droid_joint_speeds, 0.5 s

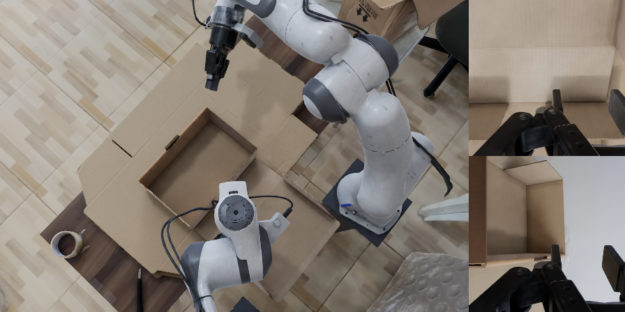R joints 3 33 -18 -89 58 66 -38, 546 -188 294, -42 85 -33, 4 38 92, 40. L joints -32 -40 -12 -157 -9 118 -39, 233 69 264, 0 1 -100, 1 100 1, 45. Camera 180 131 1375, 16 -18 -97, -75 -66 0

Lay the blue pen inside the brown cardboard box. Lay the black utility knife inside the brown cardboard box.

[0.02, -0.08, -0.06, -0.07, -0.17, 0.08, -0.11, 0.54, 0.02, -0.04, 0.10, -0.04, 0.06, -0.01, 0.15, 0.43]
